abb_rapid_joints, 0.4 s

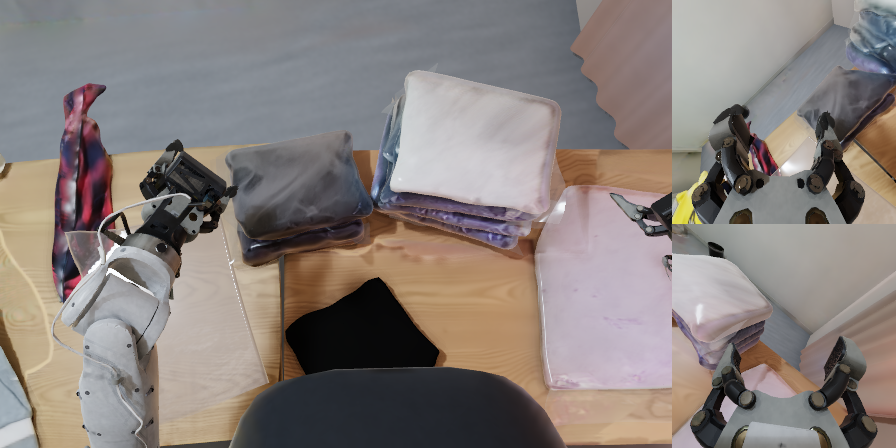R joints -94 -51 128 -104 -67 -50 16, 468 -457 338, 92 34 -19, 39 -79 48, 120. L joints 80 -82 -90 -128 91 -36 -51, 495 190 332, 89 -30 -34, -45 -74 -51, 90. Camera 180 10 1051, 30 -1 -95, -4 -100 0
T_ROB_R: MoveAbsJ [-93.5,-50.7,127.6,-104.4,-66.6,-49.7,16.0], vmax, fine, tool0;
T_ROB_R: g_MoveTo 120.2;
T_ROB_L: MoveAbsJ [80.3,-81.5,-89.9,-128.0,91.0,-36.1,-50.8], vmax, fine, tool0;
T_ROB_L: g_MoveTo 90.3;

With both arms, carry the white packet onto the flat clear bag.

T_ROB_R: MoveAbsJ [-95.9,-44.1,121.9,-99.3,-81.0,-44.6,-4.4], vmax, fine, tool0;
T_ROB_R: g_MoveTo 111.7;
T_ROB_L: MoveAbsJ [75.0,-79.2,-77.9,-124.9,100.1,-35.3,-50.6], vmax, fine, tool0;
T_ROB_L: g_MoveTo 82.9;
